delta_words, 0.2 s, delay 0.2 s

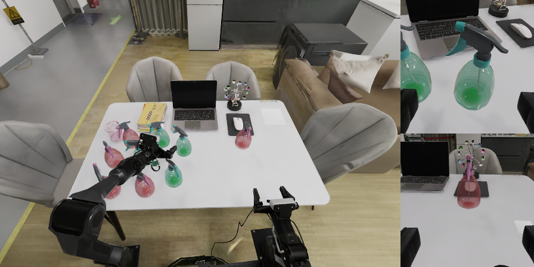R 267 692 306, -7 14 99, 100 -2 8, 89. L -166 683 524, 40 45 80, 91 -8 -41, 90. Camera 864, 0 75 66, 100 0 0

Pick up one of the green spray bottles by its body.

L right 30 down 12 away 38 tipnear 1 cw 7 tipleft 2
